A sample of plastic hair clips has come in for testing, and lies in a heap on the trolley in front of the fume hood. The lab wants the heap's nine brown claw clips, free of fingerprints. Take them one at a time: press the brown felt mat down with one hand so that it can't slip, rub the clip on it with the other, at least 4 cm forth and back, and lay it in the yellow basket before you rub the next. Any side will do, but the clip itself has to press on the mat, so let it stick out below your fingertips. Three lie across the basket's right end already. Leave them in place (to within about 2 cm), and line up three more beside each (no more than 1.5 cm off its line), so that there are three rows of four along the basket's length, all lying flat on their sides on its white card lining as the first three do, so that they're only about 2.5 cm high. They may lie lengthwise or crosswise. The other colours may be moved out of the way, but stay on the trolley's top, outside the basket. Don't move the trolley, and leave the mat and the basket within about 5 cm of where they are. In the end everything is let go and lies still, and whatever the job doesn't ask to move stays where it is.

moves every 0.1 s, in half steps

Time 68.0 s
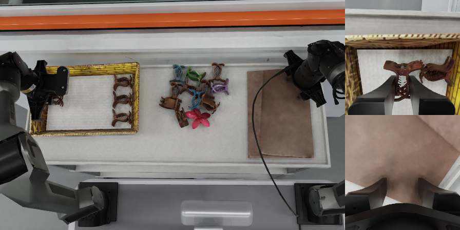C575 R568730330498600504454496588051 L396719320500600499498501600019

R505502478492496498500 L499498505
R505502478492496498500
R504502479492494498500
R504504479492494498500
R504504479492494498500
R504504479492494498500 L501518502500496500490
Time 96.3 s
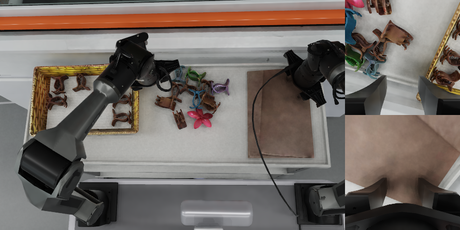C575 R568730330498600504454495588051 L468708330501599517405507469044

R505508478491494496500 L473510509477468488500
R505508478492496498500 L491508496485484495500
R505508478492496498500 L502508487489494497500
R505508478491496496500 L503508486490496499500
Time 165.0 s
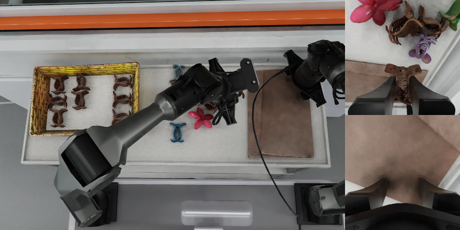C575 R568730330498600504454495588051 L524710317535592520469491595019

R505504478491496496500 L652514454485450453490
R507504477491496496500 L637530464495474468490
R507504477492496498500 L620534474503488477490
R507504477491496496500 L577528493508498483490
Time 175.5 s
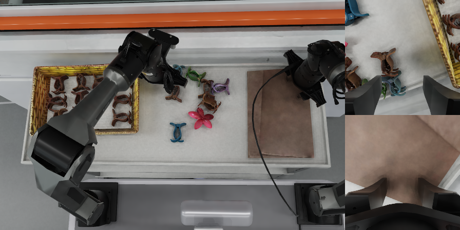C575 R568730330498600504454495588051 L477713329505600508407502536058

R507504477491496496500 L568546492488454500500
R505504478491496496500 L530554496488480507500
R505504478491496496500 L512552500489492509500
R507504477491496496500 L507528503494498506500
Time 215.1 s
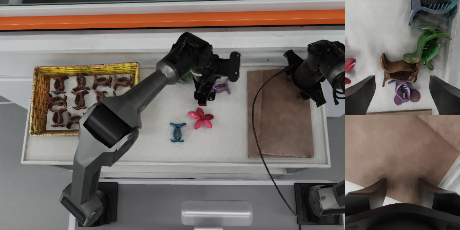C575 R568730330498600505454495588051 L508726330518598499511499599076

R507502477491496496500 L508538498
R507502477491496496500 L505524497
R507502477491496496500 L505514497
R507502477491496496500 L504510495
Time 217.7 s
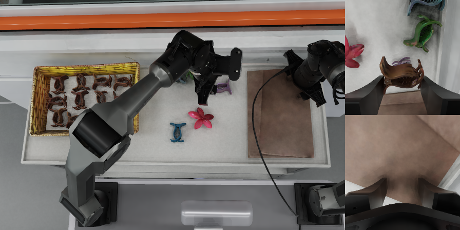C575 R568730330498600505454495588051 L510714329523597503511494599050

R507506477491496496500 L507452435502490503490
R507506477491496496500 L513492398494488513490
R507506477491496496500 L514524372491486520490
R507506477491496496500 L514534365490486522490
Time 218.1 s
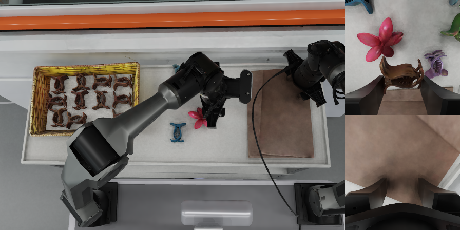C575 R568730330498600505454495588051 L513715310515599499507500600050

R507506477491496496500 L512530373495486522490
R507506477491496496500 L514528384501486521490
R507506477491496496500 L510520409503488517490
R507506477491496496500 L506512433506490513490
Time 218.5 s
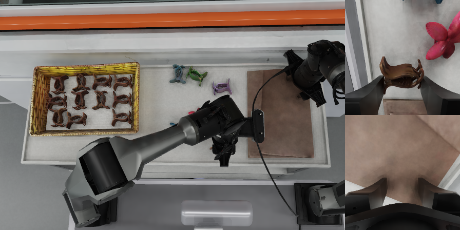C575 R568730330498600505454495588051 L516722289503600496502504600050

R507506477491496496500 L500502469507492508490
R507506477491496496500 L494496494506494506490
R507506477491496496500 L492494510507496503490
R507506477491496496500 L489494513505498501490
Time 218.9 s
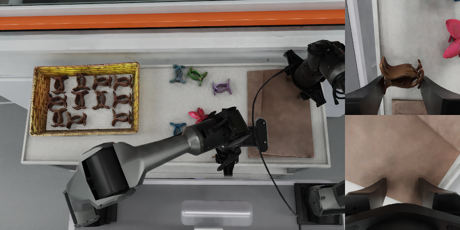C575 R568730330498600505454495588051 L517722285501600497500503600050

R507506477491496496500 L492494514
R507506477491496496500 L491492512
R507506477491496496500 L493492511
R507506477491496496500 L495492508
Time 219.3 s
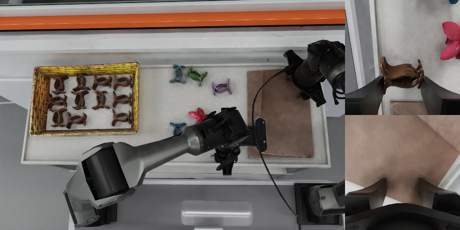C575 R568730330498600505454495588051 L516722286500600499500501600050

R507508477491496496500 L496494505
R507508477491496496500 L498496504
R507508477491496496500
R507508477491496496500
R507508477491496496500
R507508477491496496500
R507508477491496496500
R507508477491496496500
R507508477491496496500 L525496518504486488490
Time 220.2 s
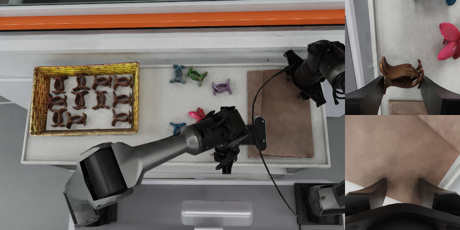C575 R568730330498600505454495588051 L516721287501600499499501600050

R507508477491496496500 L550492535509472476490
R507508477491496496500 L586484560513454457490
R507508477491496496500 L613480579517444443490
R507508477491496496500 L628478591513438433490
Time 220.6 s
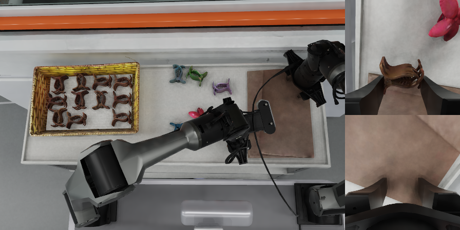C575 R568730330498600505454495588051 L527720296520597509474496597050

R507508477491496496500 L634476594510436428490
R507508477491496496500 L630476592506440426490
R507508477491496496500 L629474585505444424490
R507508477491496496500 L592494559505462443490
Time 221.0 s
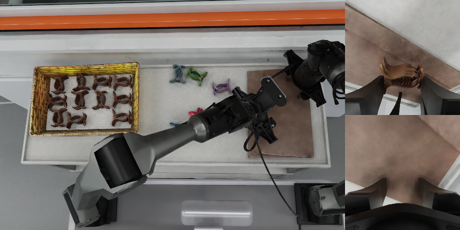C575 R568730330498600505454495588051 L544721309545586523444507583050

R507508477491496496500 L559510532505480462490
R507508477491496496500 L533516515507492477490
R507510477491496496500 L521518508507498484490
R507510477491496496500 L519506505505500485490
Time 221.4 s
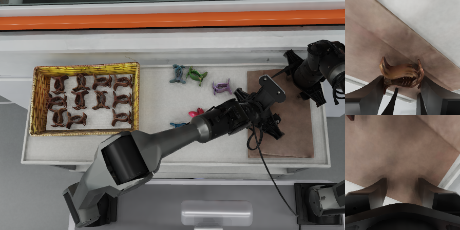C575 R568730330498600505454495588051 L548724311551581527439512579050

R507510477491496496500 L514506503504500491490
R507510477491496496500 L513508502503502493490
R507510477491496496500 L513506502503500493490
R507510477491496496500 L511506503503500493490
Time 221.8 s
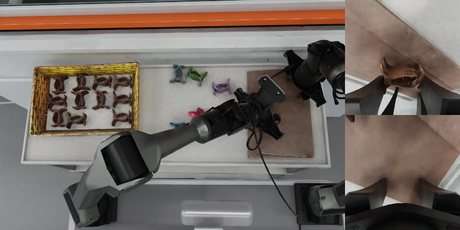C575 R568730330498600505454495588051 L548724311552581528440512579050

R507510477491496496500 L513506502503500493490
R507510477491496496500 L513506502503500493490
R507510477491496496500 L511506503503500493490
R507510477491496496500 L523506479503506493490
R507512477492496498500 L534506456501512495490
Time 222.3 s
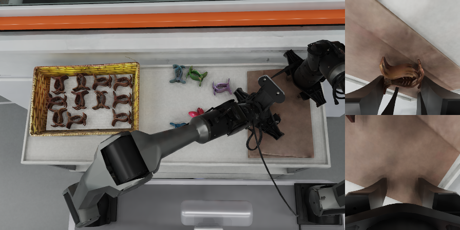C575 R568730330498600505454495588051 L548724311553580528440512579050

R507512477491496496500 L545506428501518495490
R505510478491496496500 L556506400501522495490
R504510476491496496500 L556508391500522496490
R507510477491496496500 L548508398500520496490
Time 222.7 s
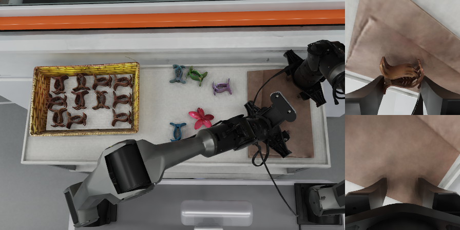C575 R568730330498600505454495588051 L555724299556580523449511585050

R507510477491496496500 L532508434500514496490
R507510477491496496500 L522508463498506497490
R507510477491496496500 L504508507498498497490
R507510477491496496500 L492508537500490496490
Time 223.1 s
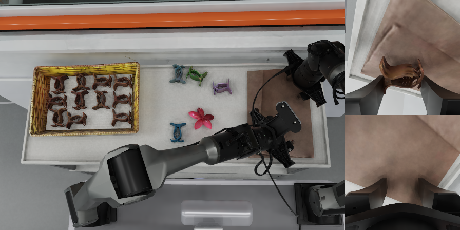C575 R568730330498600505454495588051 L556724294557580521452511587050

R507510477491496496500 L479508566500484496490
R507510477491496496500 L466508598500478496490
R507510477491496496500 L458510605501476497490
R507510477491496496500 L460508597501478497490
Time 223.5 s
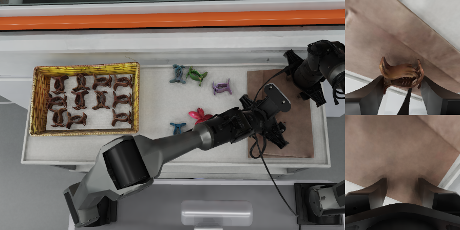C575 R568730330498600505454495588051 L551724308555580526442513581050

R507510477491496496500 L478508560502486499490
R507510477491496496500 L492510533503494498490
R507510477491496496500 L486486508502500499490
R507510477491496496500 L473462498501502502490
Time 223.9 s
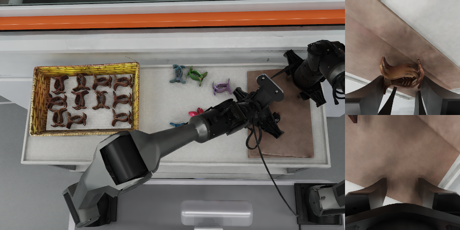C575 R568730330498600505454495588051 L547724312552581528439513578050

R507510477491496496500 L430442496499494505490
R507510477491496496500 L402420496499484505490
R507508477491496496500 L381408504499472503490
R507508477491496496500 L366410511500464504490
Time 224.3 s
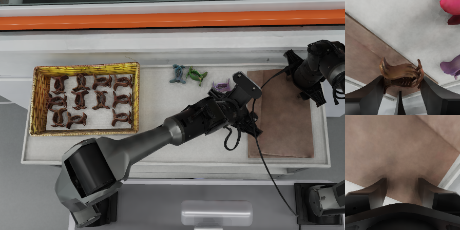C575 R568730330498600505454495588051 L527715310542586529430510571050

R507508477491496496500 L354430514500458507490
R507508477491496496500 L347448513502456511490
R507506477491496496500 L344472513498458513490
R507506477491496496500 L341488512497460514490
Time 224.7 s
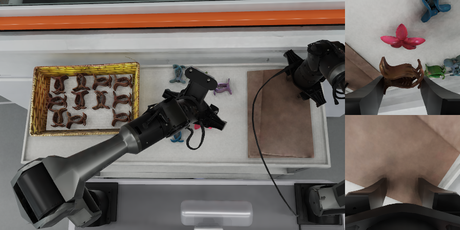C575 R568730330498600505454495588051 L500706311526590536414505550050

R507506477491496496500 L339498511492460514490
R507506477491496496500 L337504510489462513490
R507504477491496496500 L337506510487464513490
R507504477491496496500 L338508507484466512490
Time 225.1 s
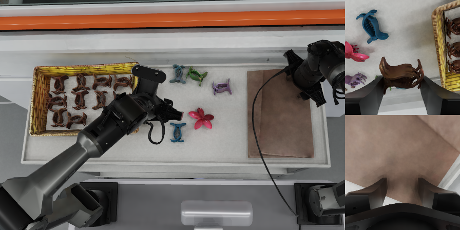C575 R568730330498600505454495588051 L474705311512593535405501530050

R507504477491496496500 L339510504483466510490
R507504477491496496500 L338512503479468508490
R507504477491496496500 L338514503480468505490
R507502477491496496500 L341518503478470502490
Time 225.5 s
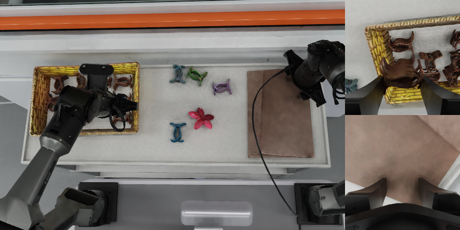C575 R568730330498600505454495588051 L441704311501596527400499505050

R507502477491496496500 L384548502482480501490
R507502477491496496500 L428576504486490499490
R507502477491496496500 L472590508490498499490
R507500477491496496500 L492590514
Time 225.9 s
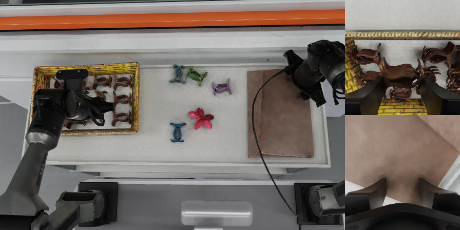C575 R568730330498600505454495588051 L428713310498598520400499497050

R507500477491496496500 L500562516
R507500477491496496500 L505536516
R507500477491496496500 L504522514
R506500475491496496500 L505518511
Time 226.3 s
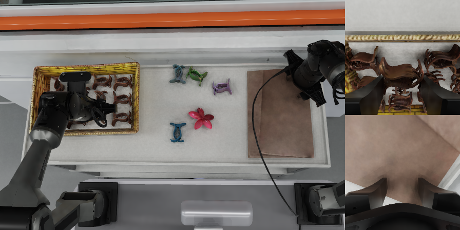C575 R568730330498600505454495588051 L428717310498598521400499497050

R507498477491496496500 L505518511
R507498477491496496500 L505518511
R506498475491496496500 L503514510
R507498477491496496500 L502508508
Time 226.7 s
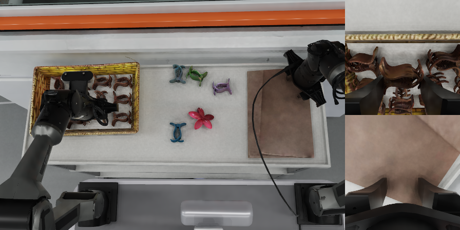C575 R568730330498600505454495588051 L428719311499598519400499498050

R507498477491496496500 L502502503
R506498475491496496500
R507498477491496496500
R507500477491496496500
R506500475491496496500 L501516502
R507498477491496496500 L501534502
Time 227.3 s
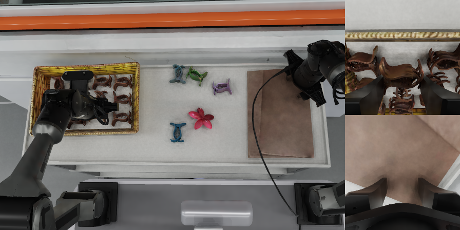C575 R568730330498600505454495588051 L428720312499598520400500498050

R507498477491496496500 L502546499
R507498477491496496500 L500552496
R507498477491496496500 L500534496
R506500475491496496500 L501518497
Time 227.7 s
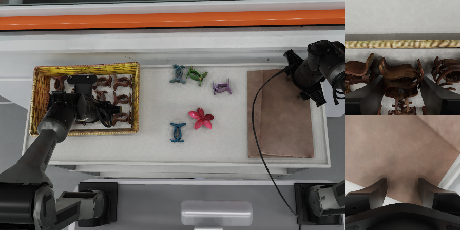C575 R568730330498600505454495588051 L429727312499598520400500498050

R507500477491496496500 L501506497
R507500477491496496500 L500504496
R507500477491496496500 L500504496
R506500475491496496500 L500504496
R507500477491496496500 L500504496
R507500477491496496500 L500502496
R506500475491496496500 L500502496
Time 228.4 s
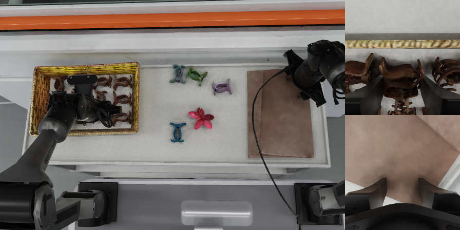C575 R568730330498600505454495588051 L429727312499598520400500497050

R506500475491496496500 L500502496
R507500477491496496500 L500502496
R507500477491496496500 L500502496
R507500477491496496500 L500502496
R507500477491496496500
R507500477491496496500
R507500477491496496500
R507500477491496496500
R507500477491496496500
R507500477491496496500
R506502475491496496500
R506478471492496498500 L501502497497500499514
R504452465492496498500 L501502497497500499509
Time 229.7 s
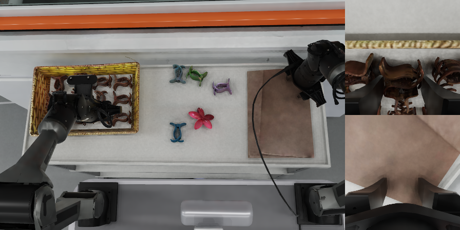C575 R568730330498600505454495588051 L428727311499598520400500497055

R503428458492496498500 L501502497497500499506
R503406454492496498500 L500496504
R504398456492496498500 L500470507
R503398458495498499500 L501446506504500500500
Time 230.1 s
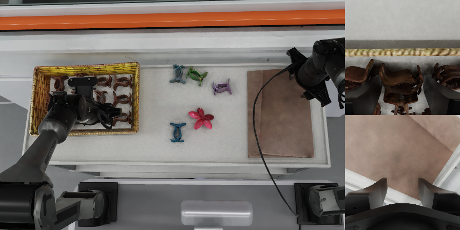C575 R568721328498600504453495588051 L428727310499598517400500497059

R503424463493498497500 L512418504503506501500
R504446467492498498500 L525400503500510500500
R504462472492498498500 L564426501486526499500
R505466474493498497500 L595458498472538500500
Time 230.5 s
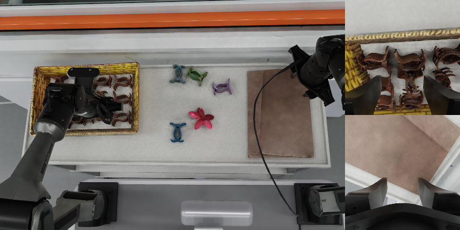C575 R567716327498600504453496588051 L435714311500599513400499507059

R505468474495498499500 L595482498471538502500
R505468474495498499500 L582494497473532502500
R504476476493498497500 L547494497487518501500
R504486479493498497500 L523494495493508500500
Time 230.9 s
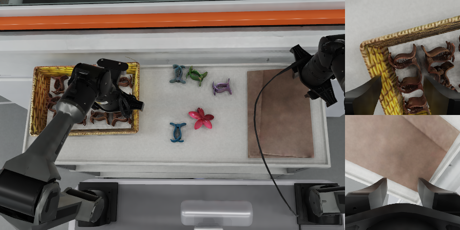C575 R567713325498600504453495588051 L446714311500600502403500522059

R504494484495498499500 L507492496
R504498491 L503492498
R502500496 L504492500
L504492500
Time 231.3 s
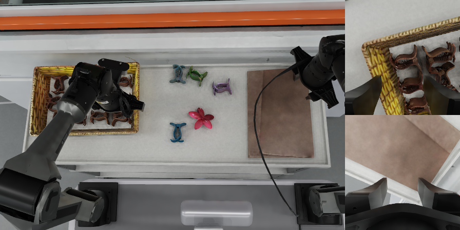C575 R567712324498600502453498588051 L447713311500600501403500523059

L503494498
L502496499
hold
hold
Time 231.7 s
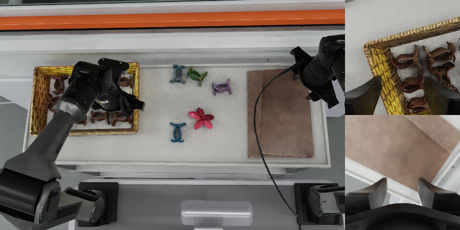C575 R567712324498600502452498588051 L447713311500600500403500523059

hold
hold
hold
hold
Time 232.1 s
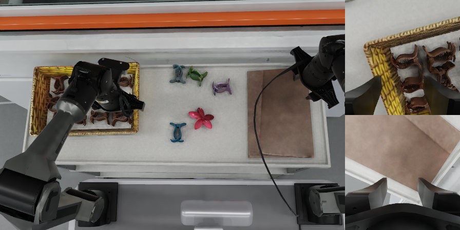C575 R567712324498600502452498588051 L447713311500600500403500523059

hold
hold
hold
hold
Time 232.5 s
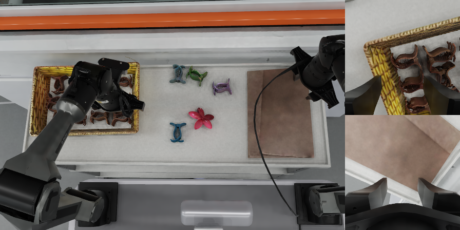C575 R567712324498600502452498588051 L447713311500600500403500523059

hold
hold
hold
hold
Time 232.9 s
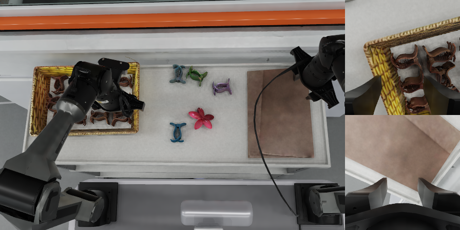C575 R567712324498600502452498588051 L447713311500600500403500523059

done
